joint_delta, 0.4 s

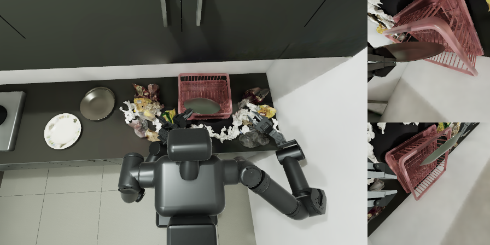R joints 67 -50 -41 -118 -24 -17 26, 334 -393 210, 80 49 -34, 59 -66 46, 22. L joints 20 15 -28 -130 117 0 27, 371 -29 202, 72 -67 -17, 39 19 90, 2. Camera -28 18 1238, 30 -1 -95, -3 -100 0

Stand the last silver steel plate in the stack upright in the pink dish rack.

R500500500500500500500499 L230511475471550493818498
